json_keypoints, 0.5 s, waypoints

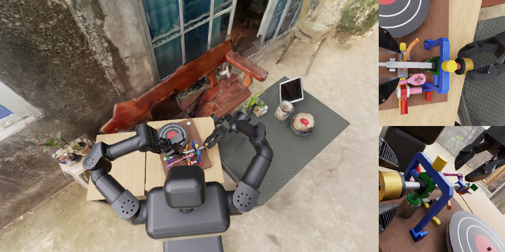R 396 -155 131, -56 75 -35, 68 18 -71, 54. L 352 10 180, 13 -50 -85, -97 -25 -1, 36. Camera -93 -20 1300, 49 -3 -87, -9 -100 -2
{"right": {"points": [463.1, -245.2, 172.6, 371.2, -161.1, 156.7, 421.7, -148.2, 104.4]}, "left": {"points": [336.2, 70.5, 282.5, 325.0, 3.1, 180.0, 379.1, 16.9, 180.3]}}

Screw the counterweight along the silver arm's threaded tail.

{"right": {"points": [432.8, -252.4, 188.0, 359.6, -163.9, 137.3, 429.4, -146.2, 121.1]}, "left": {"points": [336.4, 70.6, 282.5, 325.1, 3.2, 180.0, 379.7, 17.1, 180.3]}}
